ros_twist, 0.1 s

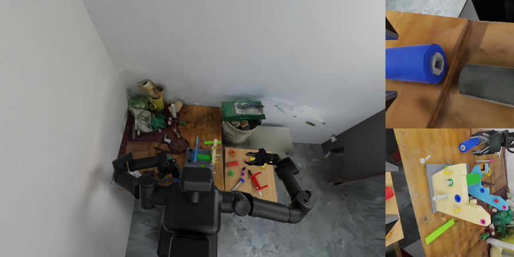R 339 -371 222, 16 76 -63, 98 -20 0, 53. L 203 102 58, -9 -43 -90, 90 35 -25, 63. Camera -85 14 1424, 47 2 -88, 9 -100 2

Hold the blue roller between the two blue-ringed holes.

right_twist: {linear: {x: 0.000, y: 0.000, z: 0.000}, angular: {x: 0.00, y: 0.00, z: 0.00}}
right_gripper: {position: 0.054}
left_twist: {linear: {x: -0.002, y: -0.011, z: -0.018}, angular: {x: 0.00, y: 0.00, z: 0.00}}
left_gripper: {position: 0.064}
